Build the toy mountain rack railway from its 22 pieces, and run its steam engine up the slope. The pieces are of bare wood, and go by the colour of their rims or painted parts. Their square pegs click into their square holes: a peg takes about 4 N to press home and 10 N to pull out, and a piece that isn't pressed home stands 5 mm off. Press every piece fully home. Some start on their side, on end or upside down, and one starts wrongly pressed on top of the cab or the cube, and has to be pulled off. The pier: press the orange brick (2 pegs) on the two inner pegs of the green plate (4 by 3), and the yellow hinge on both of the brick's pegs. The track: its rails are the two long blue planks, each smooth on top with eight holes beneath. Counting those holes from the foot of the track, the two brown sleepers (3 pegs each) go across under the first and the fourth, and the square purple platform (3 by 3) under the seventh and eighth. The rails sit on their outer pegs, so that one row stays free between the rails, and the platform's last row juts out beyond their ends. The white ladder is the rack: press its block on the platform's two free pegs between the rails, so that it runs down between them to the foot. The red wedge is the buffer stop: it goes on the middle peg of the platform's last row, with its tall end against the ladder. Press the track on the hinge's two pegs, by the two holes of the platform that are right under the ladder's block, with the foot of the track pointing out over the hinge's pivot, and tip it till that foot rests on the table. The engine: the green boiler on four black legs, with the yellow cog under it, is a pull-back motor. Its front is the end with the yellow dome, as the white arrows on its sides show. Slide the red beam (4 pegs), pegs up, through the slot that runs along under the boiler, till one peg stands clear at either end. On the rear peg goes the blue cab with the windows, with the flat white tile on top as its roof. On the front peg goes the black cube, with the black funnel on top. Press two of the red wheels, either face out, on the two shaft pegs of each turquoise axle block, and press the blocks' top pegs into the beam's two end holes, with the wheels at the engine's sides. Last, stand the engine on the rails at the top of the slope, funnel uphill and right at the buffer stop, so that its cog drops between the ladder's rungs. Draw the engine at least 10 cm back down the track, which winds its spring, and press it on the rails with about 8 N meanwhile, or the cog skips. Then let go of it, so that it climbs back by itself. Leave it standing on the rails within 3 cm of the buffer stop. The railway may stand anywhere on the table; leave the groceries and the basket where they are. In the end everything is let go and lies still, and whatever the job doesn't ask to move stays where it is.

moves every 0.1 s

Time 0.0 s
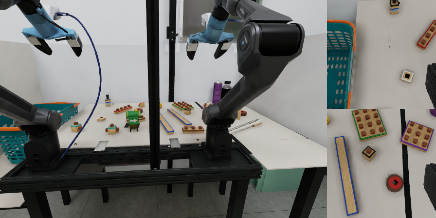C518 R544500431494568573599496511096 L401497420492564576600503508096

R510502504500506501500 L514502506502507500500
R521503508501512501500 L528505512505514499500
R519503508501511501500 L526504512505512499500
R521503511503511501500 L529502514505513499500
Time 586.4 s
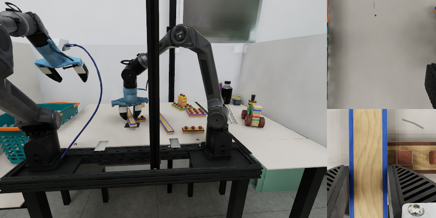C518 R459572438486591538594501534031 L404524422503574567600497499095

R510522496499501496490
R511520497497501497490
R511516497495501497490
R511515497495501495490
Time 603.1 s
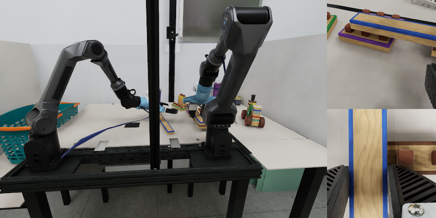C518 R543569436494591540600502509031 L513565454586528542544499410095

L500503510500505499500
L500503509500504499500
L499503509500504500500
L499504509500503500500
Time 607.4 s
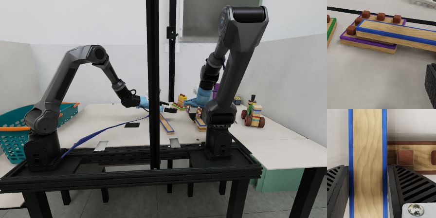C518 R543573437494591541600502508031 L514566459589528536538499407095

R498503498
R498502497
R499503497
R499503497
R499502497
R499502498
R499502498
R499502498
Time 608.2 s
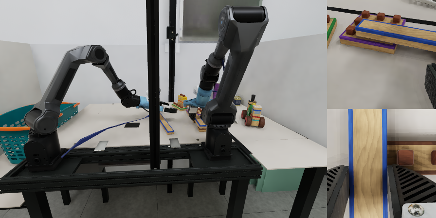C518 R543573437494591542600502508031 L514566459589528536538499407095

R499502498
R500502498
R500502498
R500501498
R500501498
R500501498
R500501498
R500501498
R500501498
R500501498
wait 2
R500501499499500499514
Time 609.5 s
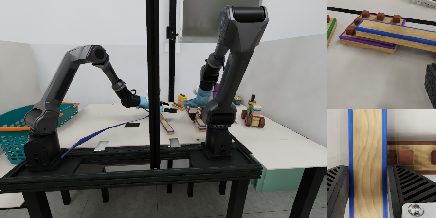C518 R543573437494591542600502508031 L514566459589528536538499407095

R500501499499500499511
R500501499500500499508
R501497504
R500494507503499500500
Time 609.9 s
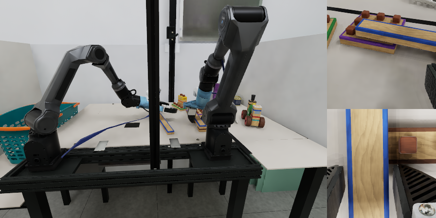C518 R543575434495592538600502507041 L514566459589528536538499407095

R500494507503499500500
R500494507503499500500
R500495506
R500495506
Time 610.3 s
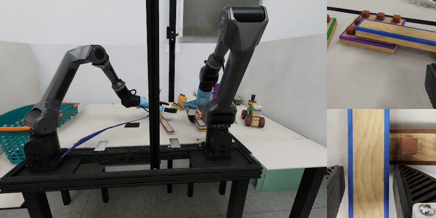C518 R543575434495592538600502509041 L514566459589528536538499407095

R500495505
R500496504
R500498503
hold
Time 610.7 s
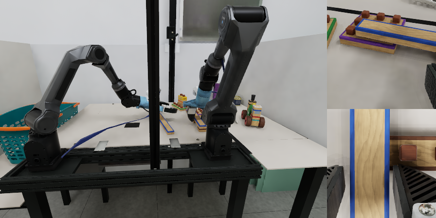C518 R543574436495591540600502509041 L514566459589528536538499407095

hold
hold
hold
R501490500
R501481500
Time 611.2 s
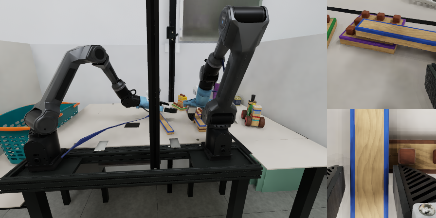C518 R543572437495591542600502509041 L514566459589528536538499407095

R500476510
R499478519
R499485530496500499500
R499494535494501499500
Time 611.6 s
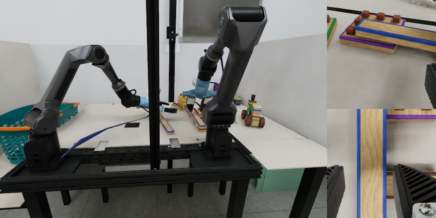C518 R542564444494590543600502509041 L514566459589528536538499407095

R499500531493501499500
R500503531494500499500
R500504530494500499500
R500505529495500498500
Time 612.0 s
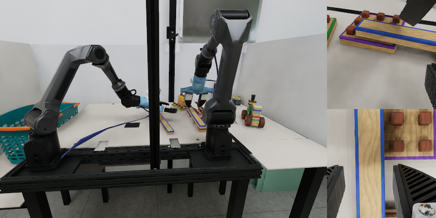C518 R542563459495592539600502507041 L514566459589528536538499407095

R500505518495500499500
R500507513495500499500
R500508511495499499500
R500509510495500499500
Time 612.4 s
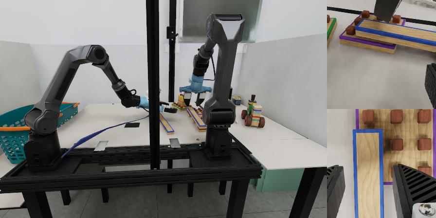C518 R542563466495593537600502507041 L514566459589528536538499407095

R500508508496500499500
R500508506496500499500
R500507504496500498500
R500507504496500498500
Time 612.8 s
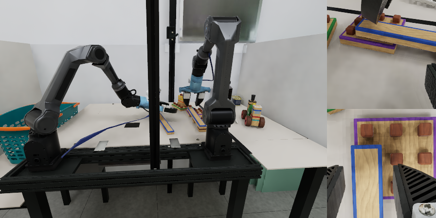C518 R542565470496593536600502506041 L514566459589528536538499407095

R500507503496500499500
R500507503496499499500
R499506501496499499500
R499506498496499499500
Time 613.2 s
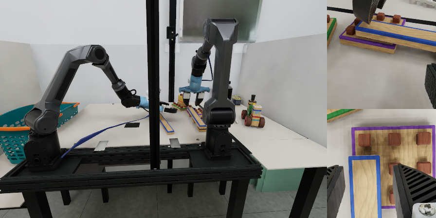C518 R542565472496593535600502506041 L514566459589528536538499407095

R499505496497499499500
R499505495497499499500
R499505494497499499500
R499505494497499499500
R499504495
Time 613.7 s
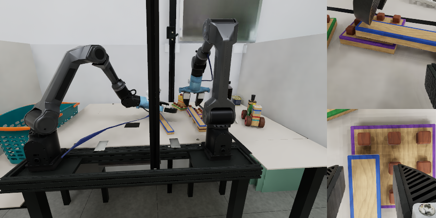C518 R542566472497594534600501506041 L514566459589528536538499407095

R500503496
R499502498
hold
hold
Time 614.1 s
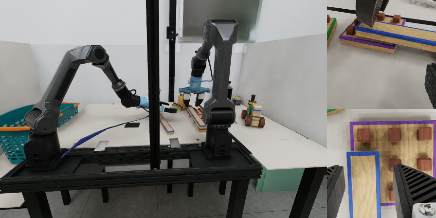C518 R542566471497594533600501506041 L514566459589528536538499407095

hold
hold
hold
R500500500500500500473
R500500500500500500473
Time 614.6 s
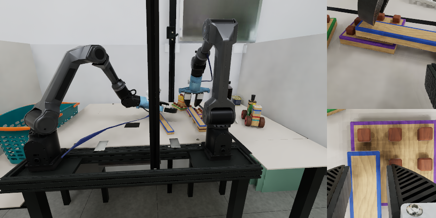C518 R542566471497594533600501506023 L514566459589528536538499407095

R500500500500500500484
hold
hold
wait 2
R497505500
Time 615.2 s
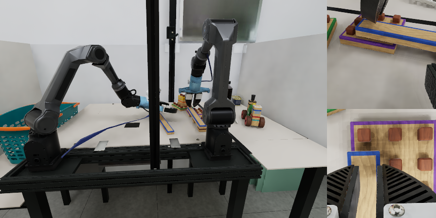C518 R542566471497594533600501506014 L514566459589528536538499407095

R494509500
R495516496498500500500
R498521493497500500500
R501522489
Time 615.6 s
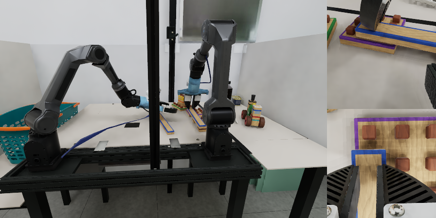C518 R540569471497595532600501506014 L514566459589528536538499407095

R503526484497499500500
R503524485494500501500
R503523486491501502500
R501522486489501500500
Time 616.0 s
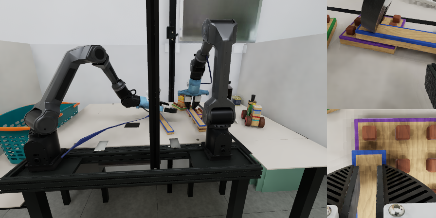C518 R540570471496594534600501507014 L514566459589528536538499407095

R500521486488502498500
R499521486491501497500
R500520485494500496500
R501520485495500498500
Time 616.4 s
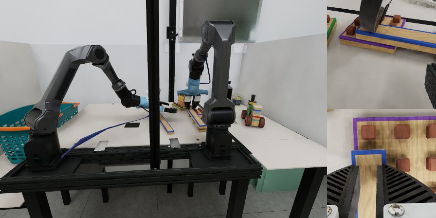C518 R540570471499595532600499506014 L514565459589528536538499407095

R503521486494500501500
R503521486494500502500
R502521486494499501500
R501509494498500501500
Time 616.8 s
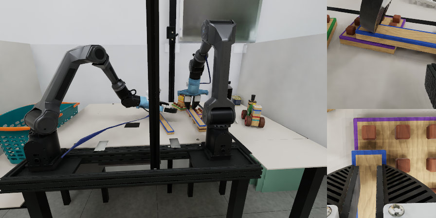C518 R540570471498595532600500506014 L514565459589528536538499407095

R500498503502500501500
hold
hold
R501502500
R501503500
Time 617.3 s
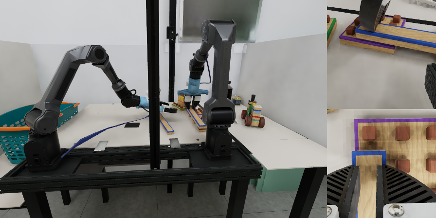C518 R540569471498595532600500507014 L514565459589528536538499407095

R501503500
R500502500
R500502500
R501502500
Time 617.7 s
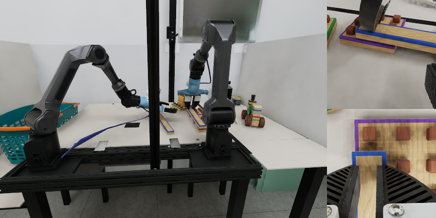C518 R540569471497594533600501507014 L514565459589528536538499407095

R501502500
R500502500
R500502500
R501502499
R501502499
R503497499
R506491499
R505494499
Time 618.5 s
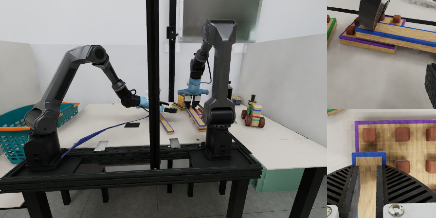C518 R540569471497594534600501506014 L514565459589528536538499407095

R505499499
R504508495497499499500
R504516492495499499500
R505522485494499498500
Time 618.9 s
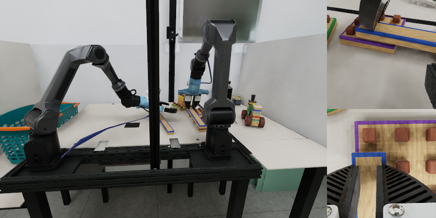C518 R540569471496594534600502507014 L514565459589528536538499407095

R505527479493498498500
R506525480491499500500
R507522482489500501500
R504522482487501499500
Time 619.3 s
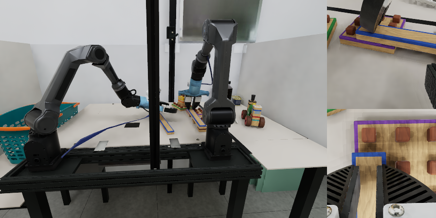C518 R541570471494593535600504507014 L514565459589528536538499407095

R502521483486501497500
R502521482488500495500
R501521481492499493500
R504521482492499496500
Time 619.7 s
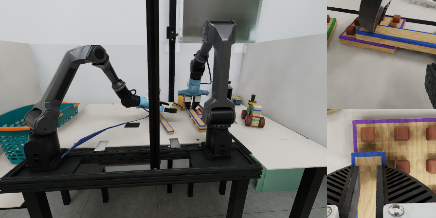C518 R541570471497594533600502505014 L514565459589528536538499407095

R507521482492499499500
R505521482491499500500
R505521482491499499500
R504508492496499499500
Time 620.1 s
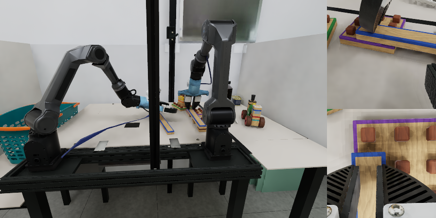C518 R541570471496594534600502506014 L514565459589528536538499407095

R503496501501499499500
R503498500
R503500499
R504500499
R503499499
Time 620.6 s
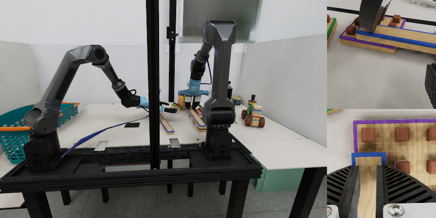C518 R541570471496594534600502506014 L514565459589528536538499407095

R503500499
R503500499
R503500499
R503500499
R502500499
hold
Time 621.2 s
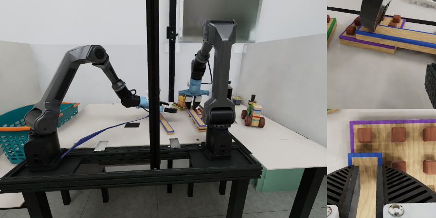C518 R541570471497594534600501506014 L514565459589528536538499407095

hold
hold
R499500499499500500540 L488495497500496505500
R499500499499500500540 L477491494500492510500
R495491498500499501532 L465489492500488514500
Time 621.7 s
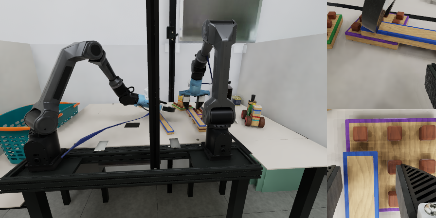C518 R542570471498594533600500506050 L509563458586533540542501409095

R491482498501499501514 L459489493499486516500
R491480500502499501505 L468494493499489513500
R480481498502499502500 L468495491498490511500
R468482495501499503500 L464494489498490511500
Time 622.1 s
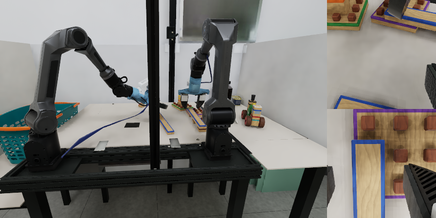C518 R540568468497595530600501508059 L497559456575543550553508415095

R462484491501499503500 L461492488498490511500
R461486489501498503500 L459491488498490510500
R461488488501496503500 L459491488497490509500
R461491486500495502500 L457492488497489509500
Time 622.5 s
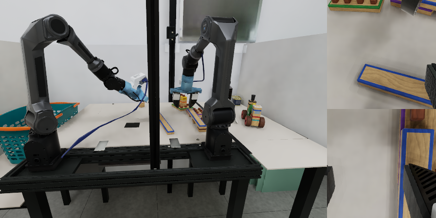C518 R528566464494595529599502512059 L485554453564551557560513421095

R461494483499495502500 L456492487497489508500
R462495481498494501500 L455492486497489507500
R463495481498494501500 L456492486497490506500
R463497480498494501500 L456492486497490505500
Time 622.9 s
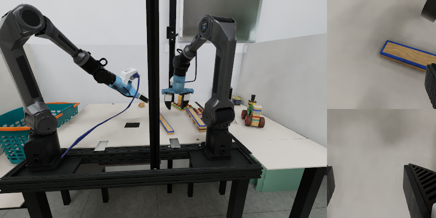C518 R517566458492596525598503519059 L473549449555555563567516427095

R463497480498495501500 L456492486497489504500
R463498481498495501500 L457492485497489504500
R464501481497496499500 L457492484497489504500
R464504481497497498500 L456492484496489503500
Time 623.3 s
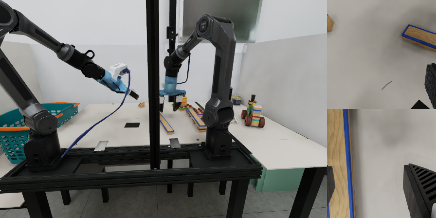C518 R506567450493598520596502526059 L459543445545557569575518436095

R464505482497498498500 L457493484496489502500
R474501490 L458493483496490501500
R485497497 L458492481496490500500
R492494502 L460493481496490500500
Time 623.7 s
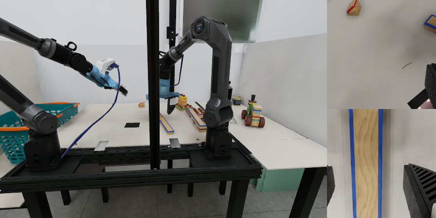C518 R499570445495598517596500528059 L445538440536557573582517446095

R494494503 L460493480496489500500
R494494503 L460493480496488499500
R494494504 L461493480496487499500
R495495503 L461493479495487498500
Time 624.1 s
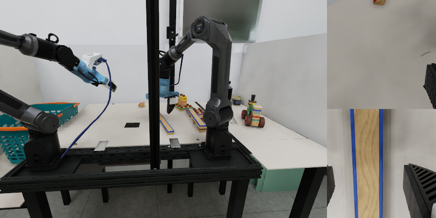C518 R499569446494598518596501527059 L432533435527558577590515458095

R497497501 L461493479494486498500
R498499500 L463491481494486498500
L464488481494485497500
L466488481493485496500
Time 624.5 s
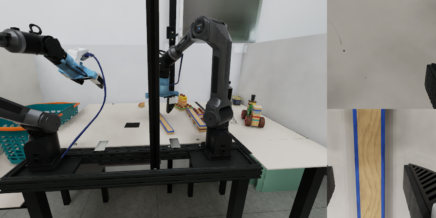C518 R498568447494598518596501527059 L419529430514561578596510474095

L473491483493488497500
L478493484491490497500
L482495486491491497500
L485496488491492497500
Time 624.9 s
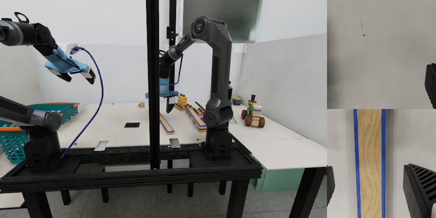C518 R498568446494598518596501527059 L411525426506565576599506486095

L489498490492494497500
L492499492493495497500
L494501493493496497500
L495501494493496497500
